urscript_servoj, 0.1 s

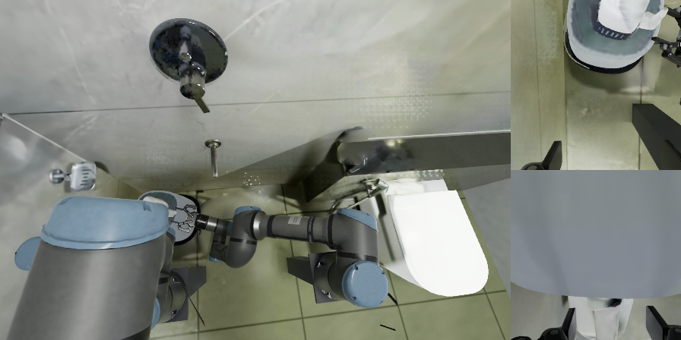R joints -14 -216 -34 85 87 179, 318 358 331, 29 92 25, -95 30 1, 65. L joints -6 -75 -161 -34 90 83, 155 494 599, 0 0 -100, 1 -100 0, 87. Camera 121 26 1457, 34 -9 -94, -9 -99 6
servoj([-0.2456, -3.7631, -0.5977, 1.4768, 1.5107, 3.1233]) # right
rq_move(66) # right
servoj([-0.1112, -1.3070, -2.8072, -0.5972, 1.5731, 1.4456]) # left
rq_move(2) # left

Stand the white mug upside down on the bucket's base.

servoj([-0.2424, -3.7300, -0.7010, 1.5512, 1.5072, 3.1216]) # right
rq_move(67) # right
rq_move(1) # left
